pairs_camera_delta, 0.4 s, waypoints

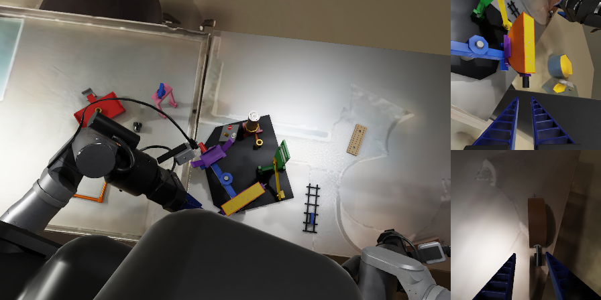R 463 260 879, 65 -1 76, 26 94 -22, 46. L -59 133 790, 72 44 54, 37 41 -83, 21. Camera 973, 0 -25 -97

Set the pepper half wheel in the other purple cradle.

R: position x=+10 y=+13 z=+1 rotation rx=-0.6 ry=+2.9 rz=+0.5 grip=+1 | L: position x=+0 y=+0 z=+0 rotation rx=+0.0 ry=+0.0 rz=+0.1 grip=+1
